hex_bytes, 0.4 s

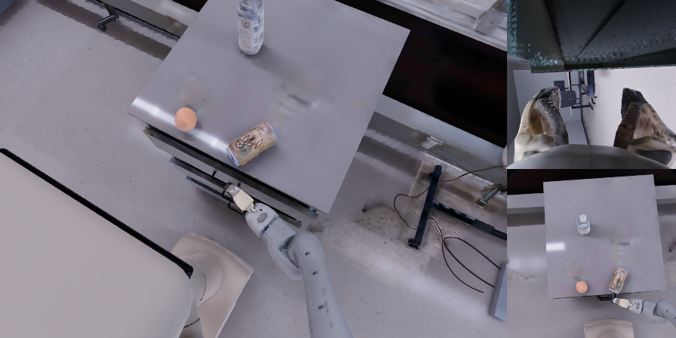R -64 800 169, -69 19 69, 14 98 -14, 65. Camera 657, 0 96 29, 100 0 0

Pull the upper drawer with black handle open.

7FF7EA85F800800800A46
